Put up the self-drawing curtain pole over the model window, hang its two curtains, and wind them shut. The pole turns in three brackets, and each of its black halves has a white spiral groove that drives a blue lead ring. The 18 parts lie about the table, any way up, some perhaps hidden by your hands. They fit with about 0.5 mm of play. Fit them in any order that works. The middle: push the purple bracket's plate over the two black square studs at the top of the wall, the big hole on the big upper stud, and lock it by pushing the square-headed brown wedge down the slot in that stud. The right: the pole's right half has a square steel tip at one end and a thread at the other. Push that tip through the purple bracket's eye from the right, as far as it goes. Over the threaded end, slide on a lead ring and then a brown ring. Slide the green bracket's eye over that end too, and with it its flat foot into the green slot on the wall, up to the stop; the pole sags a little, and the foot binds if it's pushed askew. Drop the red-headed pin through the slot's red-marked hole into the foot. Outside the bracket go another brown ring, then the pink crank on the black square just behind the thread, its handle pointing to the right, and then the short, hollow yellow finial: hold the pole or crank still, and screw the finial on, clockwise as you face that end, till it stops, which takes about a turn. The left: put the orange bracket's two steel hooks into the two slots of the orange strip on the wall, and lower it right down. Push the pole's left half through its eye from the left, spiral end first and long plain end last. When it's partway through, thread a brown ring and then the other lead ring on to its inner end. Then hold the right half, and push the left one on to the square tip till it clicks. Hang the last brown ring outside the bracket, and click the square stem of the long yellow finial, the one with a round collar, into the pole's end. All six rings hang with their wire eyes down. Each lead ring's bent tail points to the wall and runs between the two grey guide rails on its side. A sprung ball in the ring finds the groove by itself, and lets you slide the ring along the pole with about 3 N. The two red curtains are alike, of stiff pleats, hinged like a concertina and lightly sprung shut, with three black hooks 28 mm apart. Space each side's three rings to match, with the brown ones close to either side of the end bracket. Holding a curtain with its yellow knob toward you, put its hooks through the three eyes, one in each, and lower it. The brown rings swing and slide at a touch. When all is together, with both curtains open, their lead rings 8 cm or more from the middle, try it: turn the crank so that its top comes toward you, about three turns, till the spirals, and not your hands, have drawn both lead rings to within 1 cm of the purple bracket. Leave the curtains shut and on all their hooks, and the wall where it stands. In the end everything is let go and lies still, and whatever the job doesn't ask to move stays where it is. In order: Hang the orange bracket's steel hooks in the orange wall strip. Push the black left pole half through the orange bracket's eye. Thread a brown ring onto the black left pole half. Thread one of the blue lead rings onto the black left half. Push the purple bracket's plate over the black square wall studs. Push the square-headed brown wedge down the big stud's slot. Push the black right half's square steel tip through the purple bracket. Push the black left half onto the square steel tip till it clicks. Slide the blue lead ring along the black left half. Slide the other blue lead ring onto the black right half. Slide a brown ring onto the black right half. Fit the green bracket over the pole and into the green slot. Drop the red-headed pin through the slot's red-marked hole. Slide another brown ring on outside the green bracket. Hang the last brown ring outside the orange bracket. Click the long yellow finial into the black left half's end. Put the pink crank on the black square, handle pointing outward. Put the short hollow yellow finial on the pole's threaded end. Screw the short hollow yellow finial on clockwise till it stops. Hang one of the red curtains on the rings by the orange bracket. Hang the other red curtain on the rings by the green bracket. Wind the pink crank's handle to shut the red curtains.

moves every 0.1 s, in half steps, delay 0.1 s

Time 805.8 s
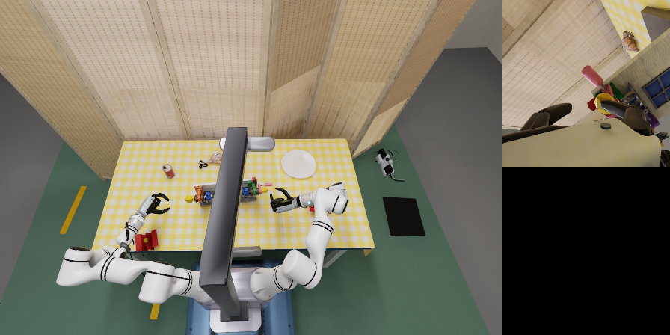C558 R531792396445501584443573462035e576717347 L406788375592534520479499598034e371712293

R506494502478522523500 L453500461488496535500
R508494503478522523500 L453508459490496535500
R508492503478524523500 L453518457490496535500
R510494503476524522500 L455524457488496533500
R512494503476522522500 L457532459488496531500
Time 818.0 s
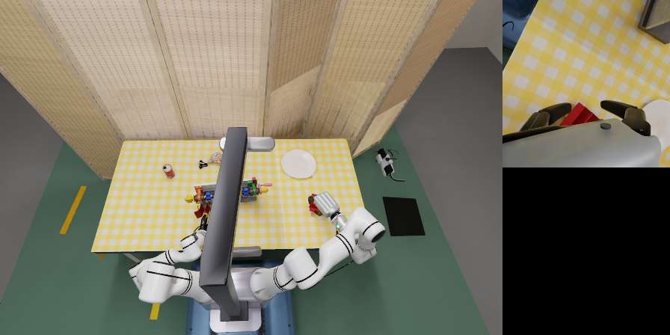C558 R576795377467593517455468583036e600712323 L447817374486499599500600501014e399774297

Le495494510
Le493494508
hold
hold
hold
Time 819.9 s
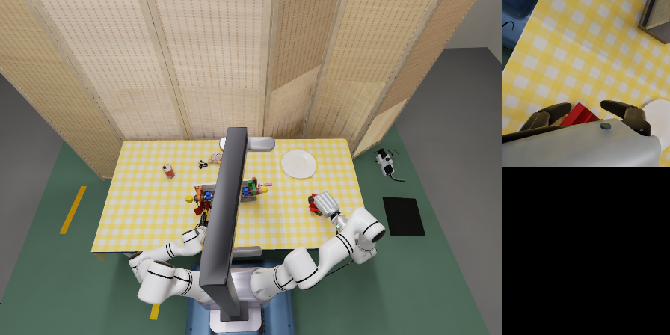C558 R576795377467593517455468583036e600712323 L447817378487501599497600498014e398770305

L497498516e490476533
L499498516500502504490
L499504508
L500508504
L500512500
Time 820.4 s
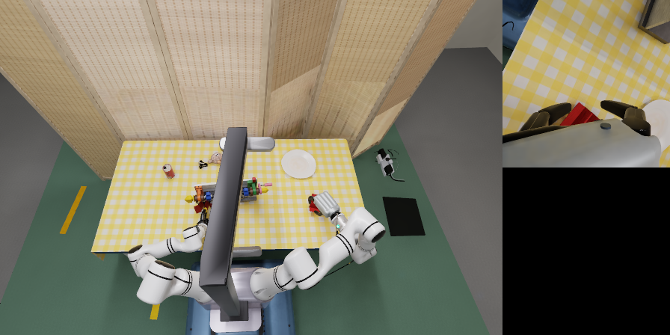C558 R576795377467593517455468583036e600712323 L446818381487501599496600498014e397767310

L500512500e494492504
L500512500e493490508
L500510502
L500506500
hold
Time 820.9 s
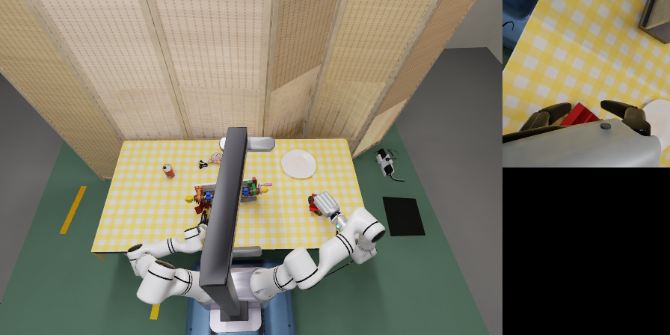C558 R576795377467593517455468583036e600712323 L446820381487502599497600498014e397766310

hold
hold
L500502500500500500519
L500502500500500500519
L498500500500500500513
L500500500500500500505
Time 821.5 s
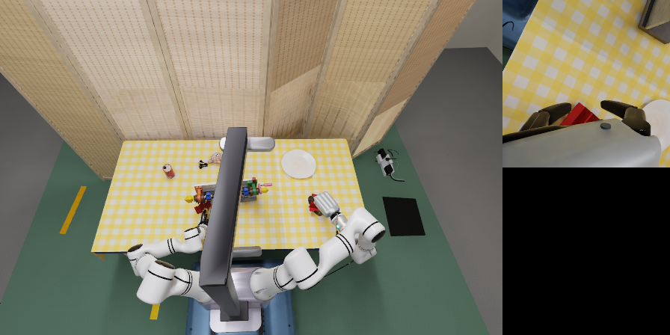C558 R576795377467593517455468583036e600712323 L446821381487501599496600498022e396766310

hold
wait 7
R504506504496510504493 L502498470500502500500
R509510509489518507493 L506498440500504500500
R509510511489520507500 L506502434
R518522523487524509500 L501500462503516508500
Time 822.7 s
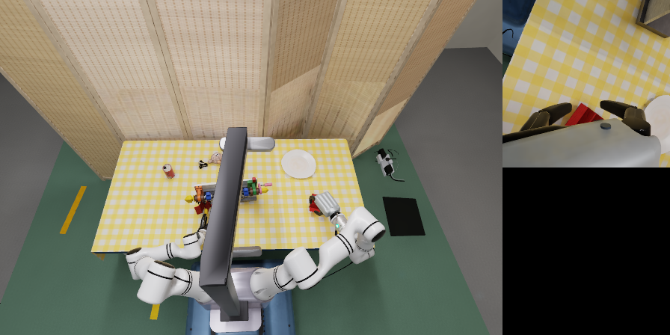C558 R577796378465592516463471588035e599712324 L447820374488501599496600498023e395767307

R528536532483528513500 L493496483507528517500
R535546538485528511500 L485496491509528519500
R535548542485526509500 L486496493509528517500
R526536532489518507500 L490496493505520510500e472468500
R526536530490518505500 L486496493505518510500
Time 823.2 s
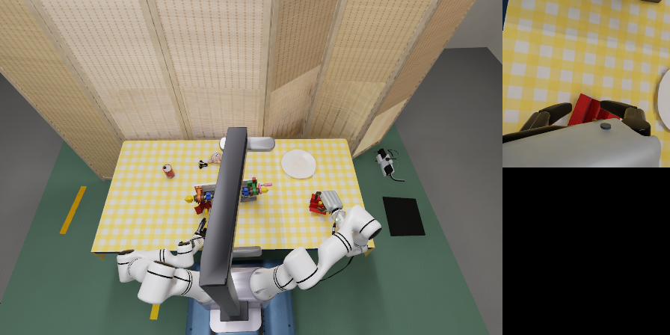C558 R585805387459590513487480597034e598714327 L446820369511495599484599506023e388761304

R532546534487524507500 L488494493507524515500
R524538532489520507500 L486496495505520512500
R522542530487520509500 L484494493505522514500
R528550534485526511500 L485492491507528517500
R519536521489518507500 L484496495505518512500
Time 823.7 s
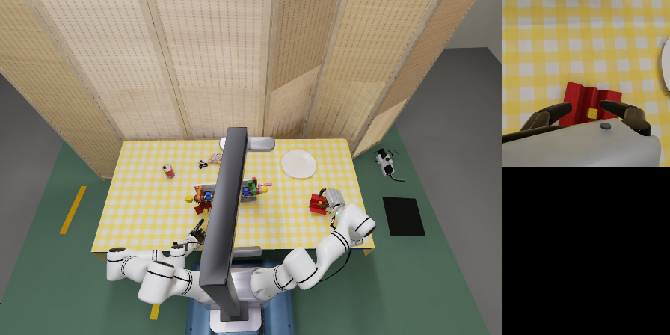C558 R592815395455588513508490599034e596719330 L444818368532492594475596516023e382753304

R509532513489518507500 L482494495505518512500
R511540515485526509500 L483492491509526517500
R503528508489518507500 L473490490511530521500
R498510502498504504500 L473492490508530523500
L470490492510528523500
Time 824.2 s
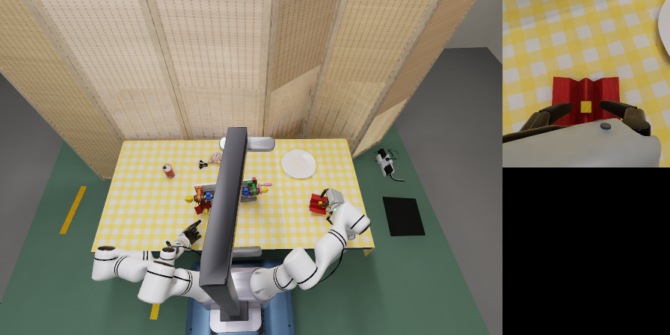C558 R595822399451587513524500597034e593721333 L440816366554492584467590530023e376743302

L470490492510530523500
L468490492510530523500
L466490494510528523500
L466490494510528523500
L466488494510528523500
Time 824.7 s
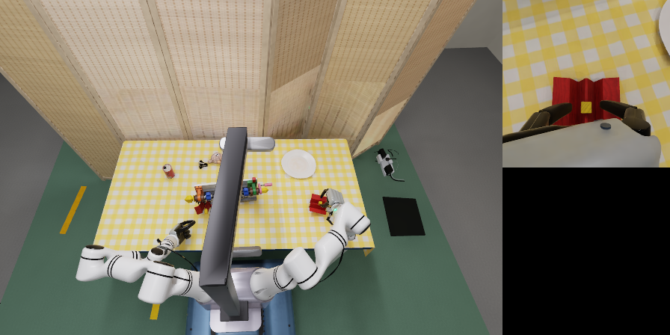C558 R595823398451586512524500597034e594722333 L434813364576497565461578549023e372730299

L464488494510526525500
L464490492512526525500
L464488494512528525500
L464488496512528525500
L464486498514526525500
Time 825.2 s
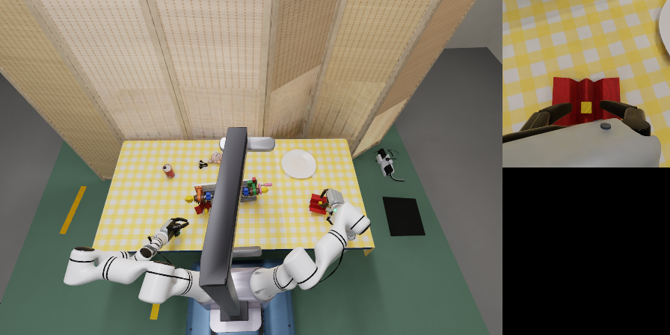C558 R595823398451586512524500597034e594722333 L426809363589509544461564567024e371720295

L464488496512524525500
L466486498512524525500
L466486500514526527500
L464488498516526527500
L462488497516524525500
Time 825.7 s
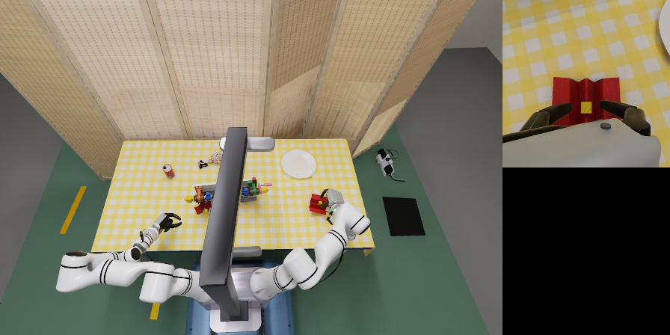C558 R595823398451586512524500597034e594722333 L419806362594525524467546582024e370714289

L464488498514522525500
L464488500516524527500
L466486502516524527500
L464488502516522529500
L466486502518520527500
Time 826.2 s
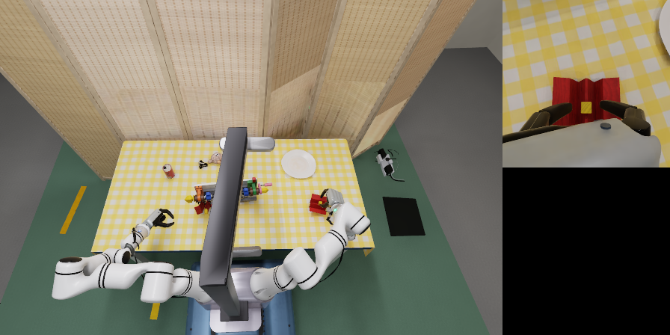C558 R595823398451586512524500597034e594722333 L411803362590544509478527594024e370711285

L468486502518520527500
L468488500518520527500
L468490502518520527500
L470490500518520527500
L472490502520518527500
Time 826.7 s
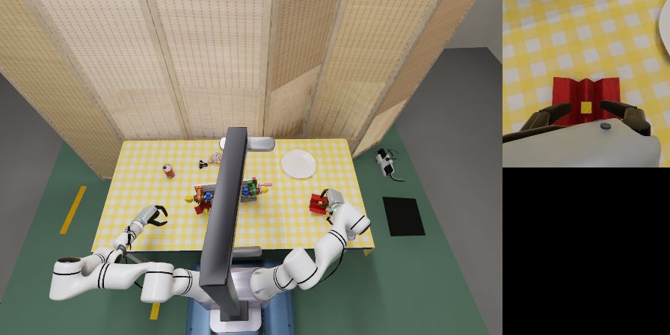C558 R595823398451586512524500597034e594722333 L404799362577564502493506600024e371708284

L472490502520518527500
L474490502520516527500
L476490502520516527500
L478490503520514525500
L480490505522514526500
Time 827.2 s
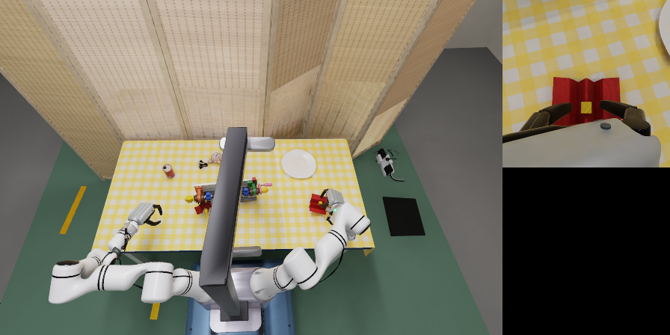C558 R595823398451586512524500597034e594722333 L398797363559581504510488599024e371709282

L484492505522514526500
L490494501513508515500
L492494501511506513500
L486494503519510521500
L490496501513508515500
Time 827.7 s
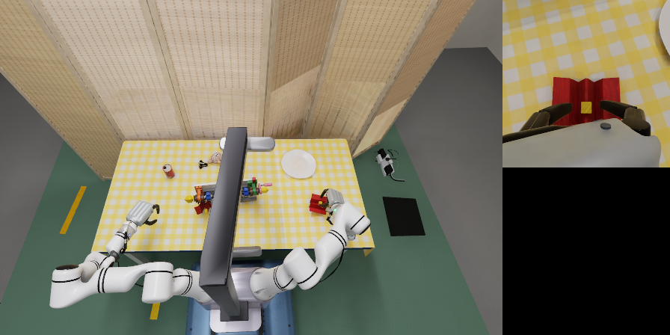C558 R595823398451586512524500597034e594722333 L394796364542590512524476594024e371711279

L492496501511506513500
L488494503515506517500
L488496503515506515500
L492498501507502509500
hold
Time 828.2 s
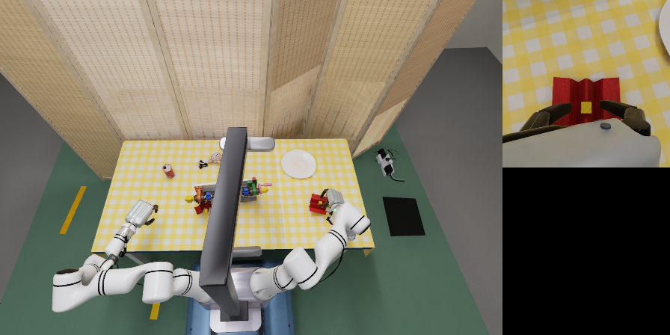C558 R595823398451586512524500597034e594722333 L392795364531593520533469589024e370714277

hold
hold
hold
R500512500
R500522500
R498524498
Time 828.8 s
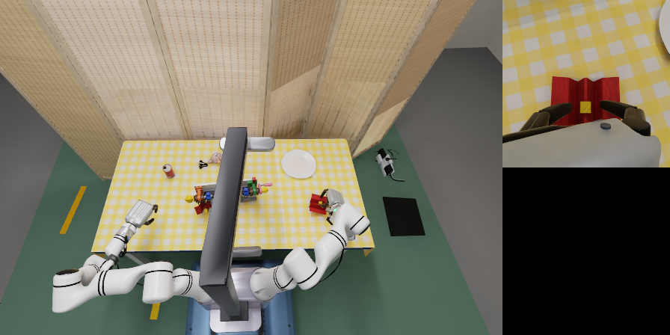C558 R595824399451586513524499597034e594723333 L392795364530593521533469589024e370714277

R498514500
R500510500
R502512500
R500516498
R500510500
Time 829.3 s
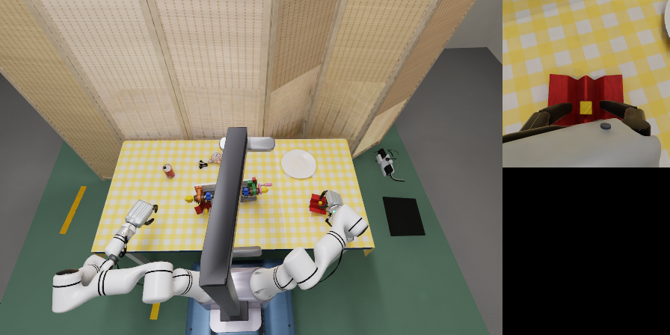C558 R595828399451586513524499597034e593727333 L392795364530593521533469589024e370714277

R500510500
R502510500
R500510496
R500506498
R500504500498502498469
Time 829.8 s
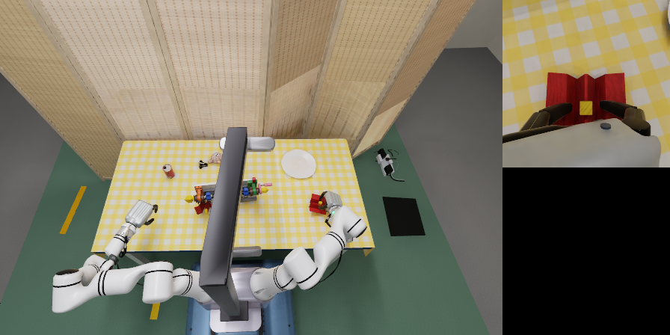C558 R595830398451586513524499597034e593729332 L392795364530593521533469589024e370714277

R500502500498502498469
R498500500500500500491
R500500498500500500491
R502500500500500500491
R500500500
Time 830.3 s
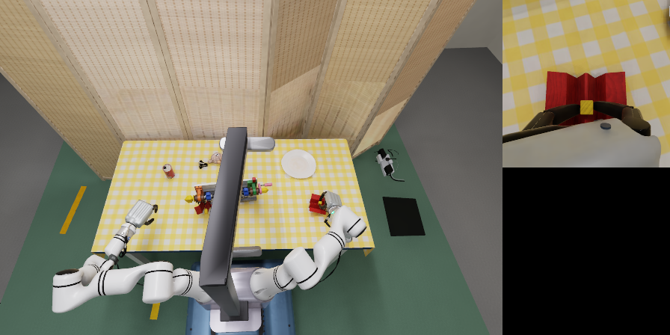C558 R595830398452587513524499597013e593729333 L392795364530593521533469589024e370714277

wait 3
R498464498500496498491
R496428496502492496491
R498434500509480489491
R494462494511470485491
R491478485509468483491
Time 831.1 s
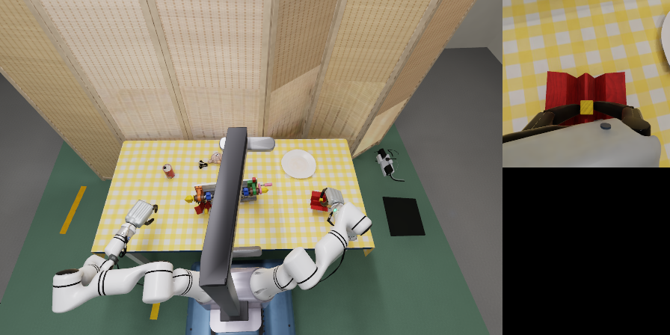C558 R594820398455589511514495599013e594721332 L392795364530593521533469589024e370714277

R493474489513468483491
R489472489515468483491
R487474485513468483491
R483472485515468483491
R483472487517468483491
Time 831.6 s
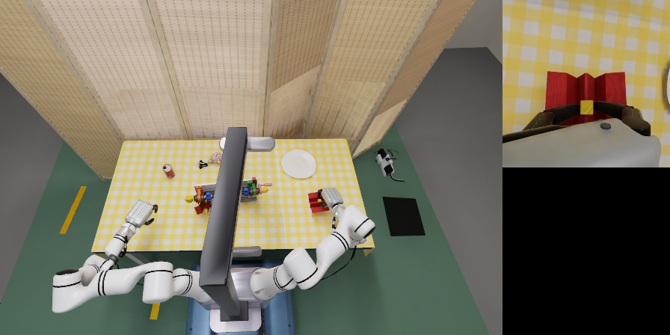C558 R590814394466594509483484597013e596720329 L392795364530593521533469589024e370714277

R477474482517470485491
R473474482517470483491
R469474480517470485491
R467474480517470485491
R465476480517470485491
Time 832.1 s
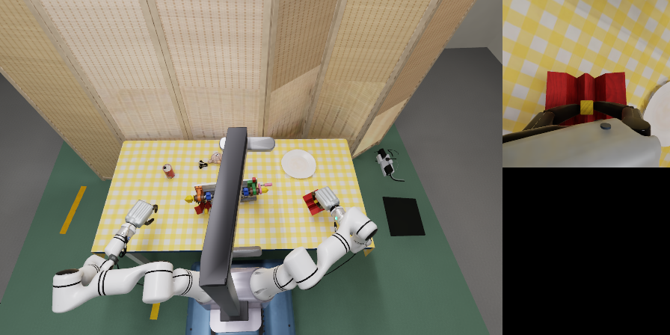C558 R583808390478596516454475585013e598720328 L392795364530593521533469589024e370714277

R459476479519470485491
R455480479521470485491
R451482477519472487491
R445488476519472487491
R439488478521472487491
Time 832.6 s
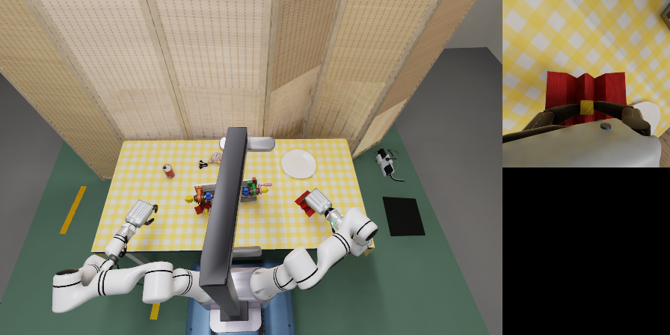C558 R572803384486595529430470565013e598721327 L392795364530593521533469589024e370714277

R433492477521472487491
R431494477521472487491
R427500479521474489491
R427504481521476489491
R451502489512484495491
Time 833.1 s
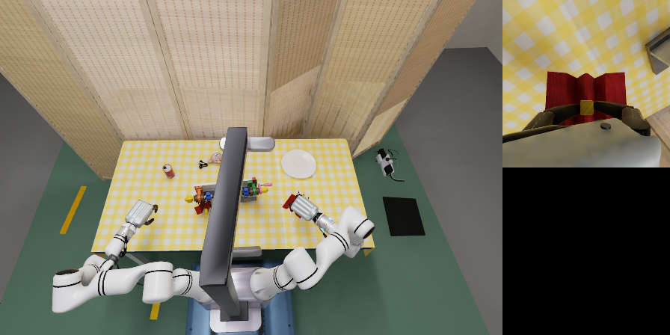C558 R556801379490588546413470539013e596723330 L392795364530593521533469589024e370714277

R451504491513486493491
R439510490521482487491
R445510486513486493491
R448514493513488493491
R436516494519484489491
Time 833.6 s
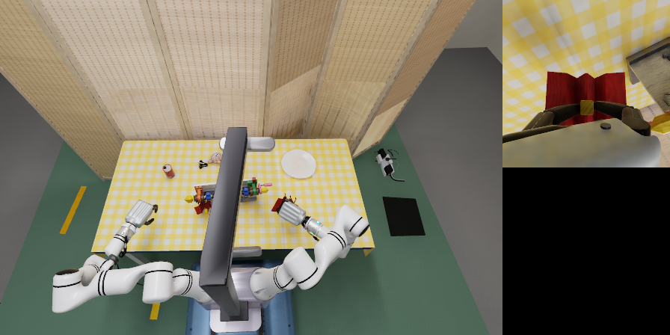C558 R543803377491581557406474523013e593727333 L392795364530593521533469589024e370714277

R443516490515486491491
R444518494515486491491
R438522498519484487491
R446518496515488491491
R448522498517488491491
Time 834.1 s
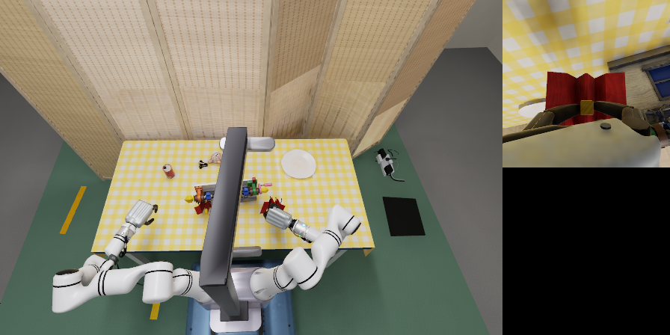C558 R529807376491572569402482506013e589733336 L392795364530593521533469589024e370714277

R438528504523484488491
R450522503515488489491
R456520505517490489491
R455522507521488489491
R460522503515488491491
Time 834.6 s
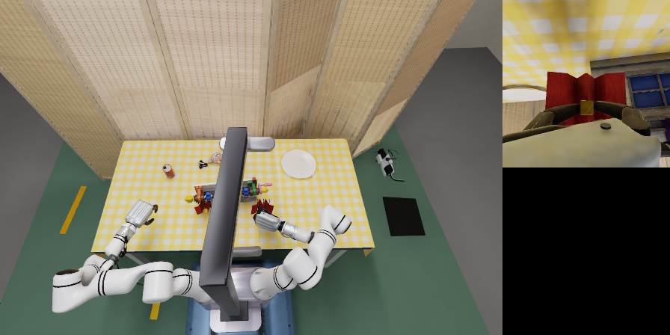C558 R516813377490559580400493493013e583739339 L392795364530593521533469589024e370714277

R469516510510492495491
R473512514508496497491
R477510512506498496491
R483510511
R487508509502498498491
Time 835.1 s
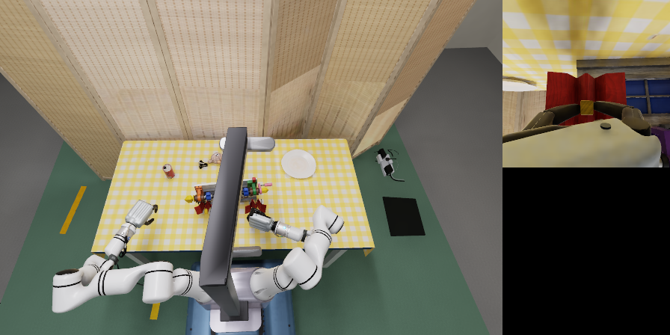C558 R509816380489553584401498488013e579744340 L392795364530593521533469589024e370714277

R487506507504496498491
R487506507
R485508507502498498491
R487506507504498498491
R494504504
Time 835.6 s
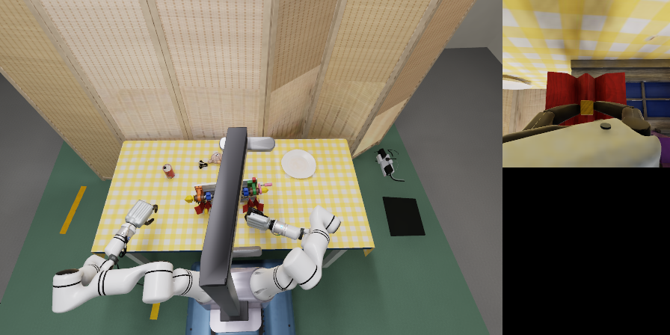C558 R506818382488551585401499486013e576746341 L392795364530593521533469589024e370714277

hold
hold
hold
R498498506
R497498512500496500491
R495496514
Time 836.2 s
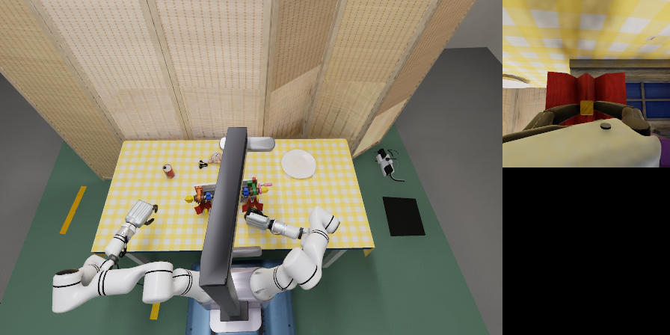C558 R506818383487550586401500485013e576746341 L392795364530593521533469589024e370714277

R497496510500496500491
R500498504
hold
hold
hold
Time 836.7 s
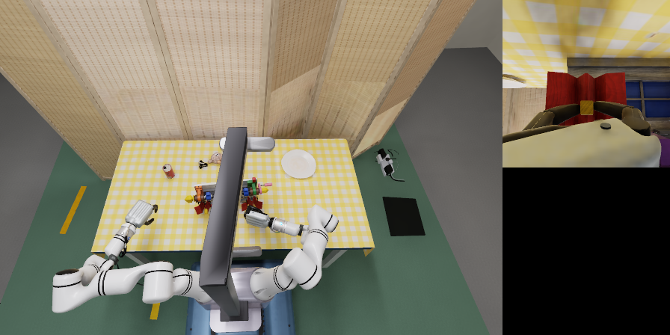C558 R505818384485551585401500483013e574746342 L392795364530593521533469589024e370714277

hold
R499500508
R497500514
R497500516
R495500516
R495500516
R495502516
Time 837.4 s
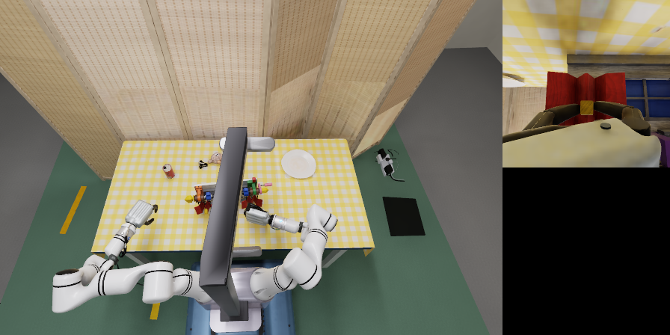C558 R505818388485550585401500483013e573746343 L392795364530593521533469589024e370714277

R497502516
R497502516
R497506510
R498512504
R498514500
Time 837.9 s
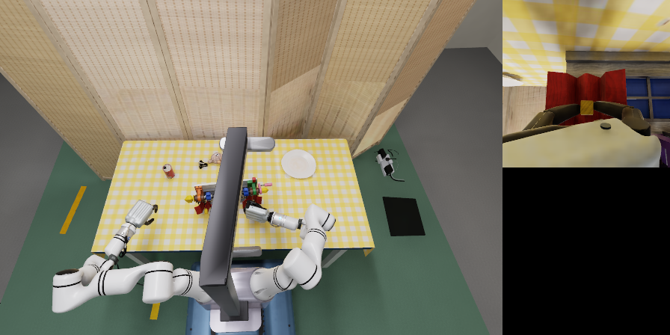C558 R504818391485550585401500483013e572747343 L392795364530593521533469589024e370714277

R498514498
R498514496
R500514498
R500510498
R500504498
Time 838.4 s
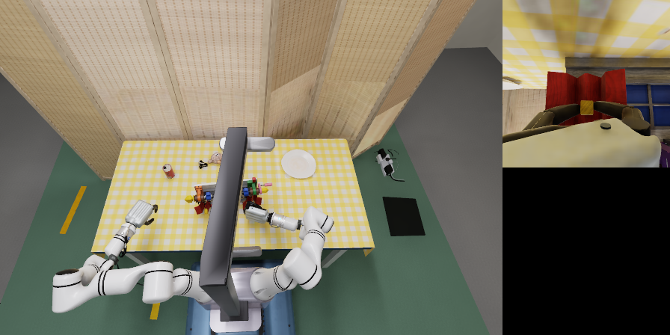C558 R504821391485550585401500483013e571750342 L392795364530593521533469589024e370714277

hold
hold
hold
hold
hold
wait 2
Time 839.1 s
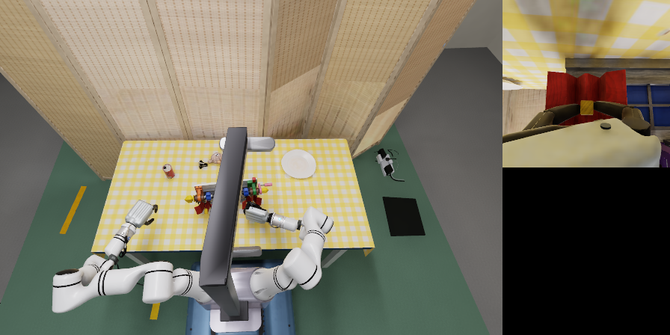C558 R504821391485550585401500483013e571750342 L392795364530593521533469589024e370714277

hold
R500502500500500500521
R500500500500500500521
R500500500500500498512
hold
hold
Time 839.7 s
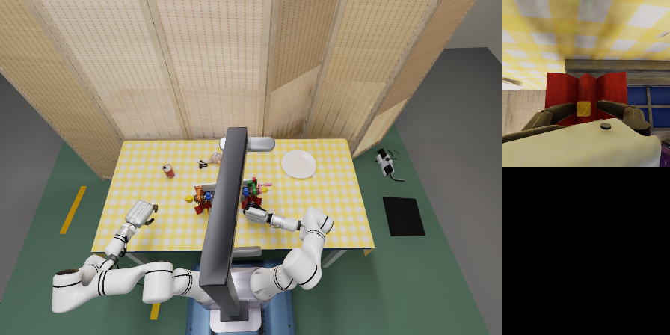C558 R504822391485551585401500483024e571750342 L392795364530593521533469589024e370714277

hold
hold
hold
hold
hold
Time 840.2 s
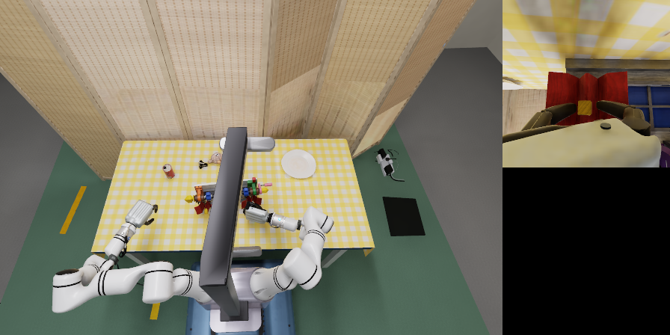C558 R504821391486550585401500483024e571749342 L392795364530593521533469589024e370714277

hold
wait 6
R504480466498500504500
R509460432498502506500
R512458435487506517505
R515464455478510527505
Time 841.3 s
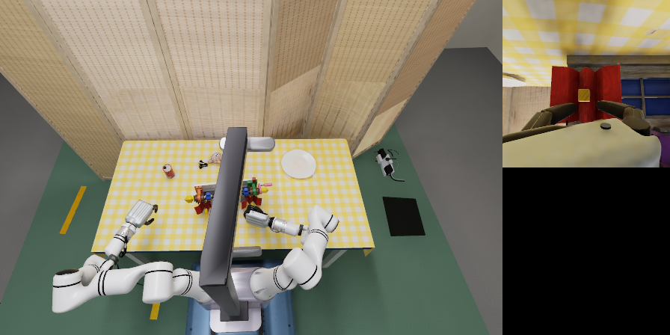C558 R505816383485551585401497484024e576746341 L392795364530593521533469589025e370714277

R520460473480510529500
R521456479480510531500
R527452490482512531500
R528452496482512529500
R532450502482510529500
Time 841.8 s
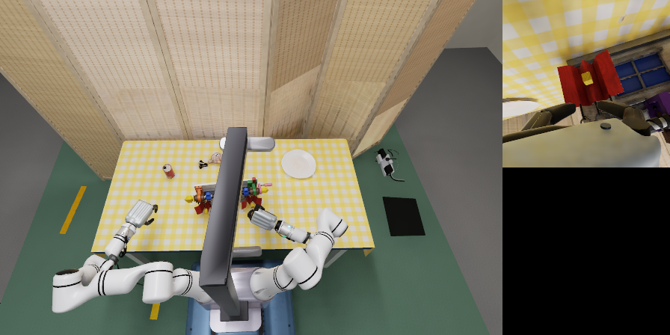C558 R511806377478562575405469497025e583744337 L392795364530593521533469589025e370714277

R536452506482510531500
R539454513482512529500
R539456517482512529500
R541458523482512529500
R540462525482510529500
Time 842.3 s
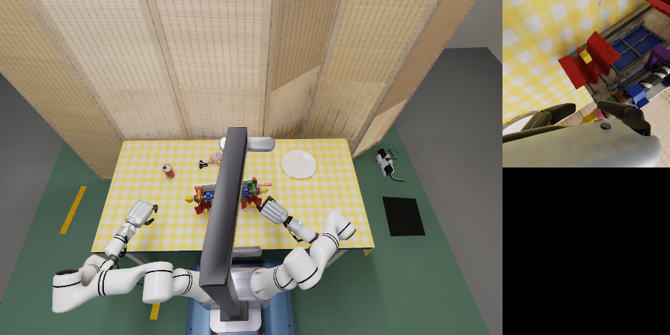C558 R520795380467568565417446514025e588741334 L392795364530593521533469589025e370714277

R540466529484512527500
R540470531484512527500
R538476533482512529500
R538480535482512527500
R534488534482512527500
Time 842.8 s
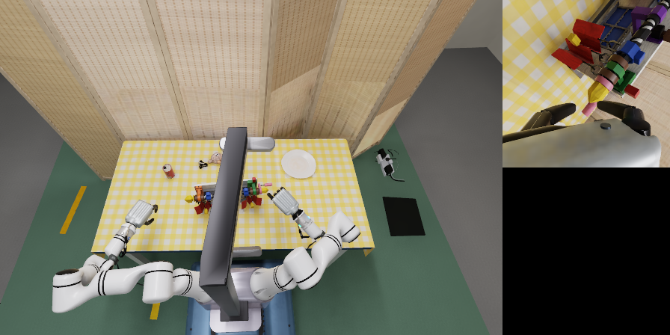C558 R529787387454569556436430533025e591740331 L392795364530593521533469589025e370714277

R532492534482512527500
R524500534482512529500
R518506533482512529500
R510512533480512527500
R508516533480510527500
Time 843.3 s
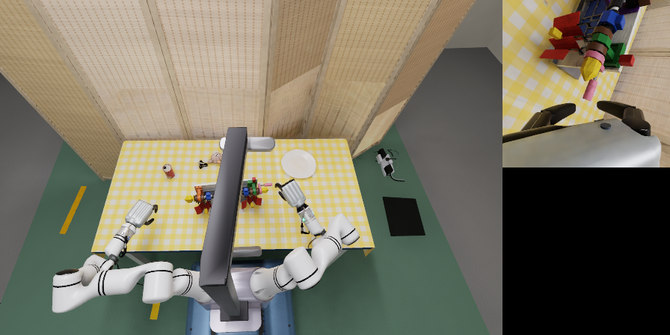C558 R535786396442564550460424551025e591743330 L392795364530593521533469589025e370714277

R498520528482510527500
R494520524484510523500
R493516516487506517500
R493514514491506513500
R489512511493504512500
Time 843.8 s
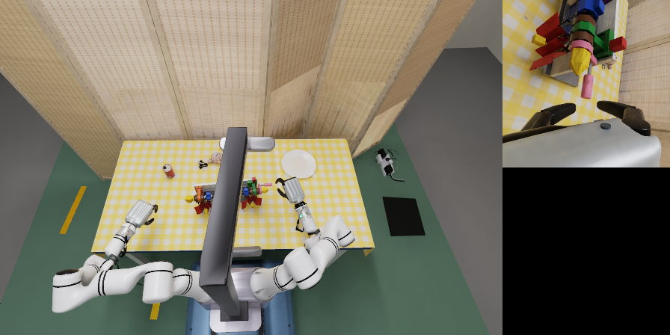C558 R535790402433558546480426564025e588748330 L392795364530593521533469589025e370714277

R487512507493502510500
R489508507493504508500
R489510507493504510500
R487510507493502512500
R492508505496502506500
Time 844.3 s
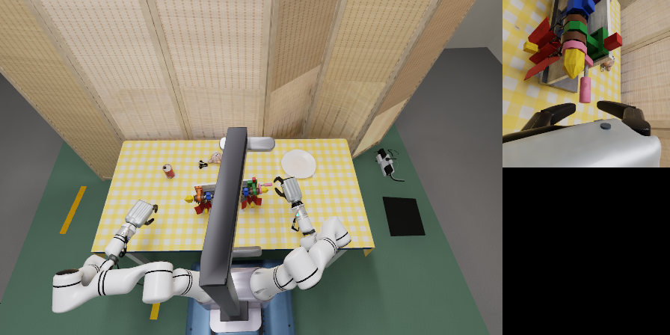C558 R532793405429555545488429569026e586751330 L392795364530593521533469589025e370714277

R496502502
hold
hold
hold
R492508503
R483514507
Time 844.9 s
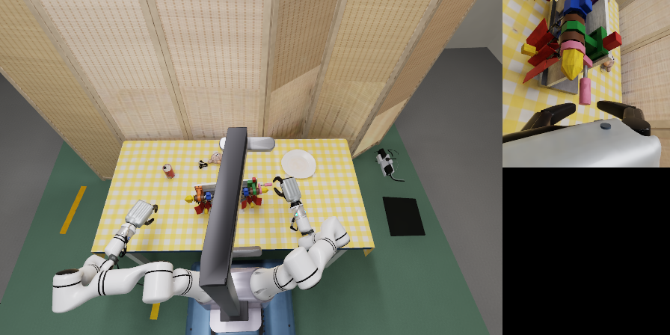C558 R532793405429554545490429570026e585752330 L392795364530593521533469589025e370714277

R481516509
R490508505
R494506506
R492508505
R490510505
